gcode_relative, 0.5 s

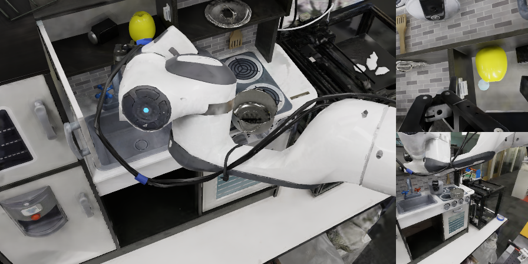R 718 307 800, 85 -30 -44, 37 92 9, 79. Camera 58 501 1399, 55 -25 -80, -41 -91 0

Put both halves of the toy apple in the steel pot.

G91 G1 X25.2 Y2.5 Z-3.9 A0.9 B0.2 C-1.9 S78.7
